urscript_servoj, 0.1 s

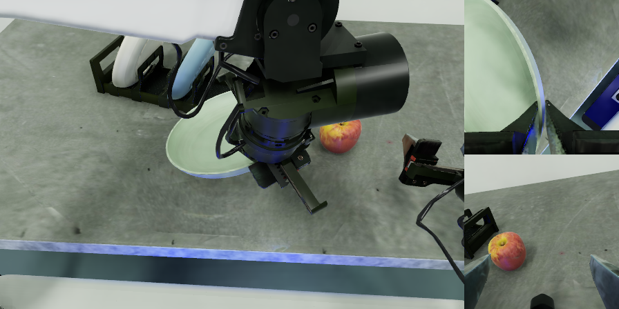R joints 7 0 0 -12 0 11, 237 -271 128, 96 13 -25, 8 -98 -20, 88. L joints -77 103 88 -68 -28 -18, 164 -26 154, 45 1 -89, -74 -55 -38, 5. Camera -150 2 474, 71 2 -70, 5 -100 2
servoj([0.1293, 0.0055, -0.0007, -0.2077, -0.0082, 0.2001]) # right
rq_move(0) # right
servoj([-1.3425, 1.8007, 1.5327, -1.1922, -0.4881, -0.3148]) # left
rq_move(240) # left

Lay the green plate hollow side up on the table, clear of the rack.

servoj([-1.3685, 1.9278, 1.5470, -1.2944, -0.5706, -0.4110]) # left
rq_move(255) # left
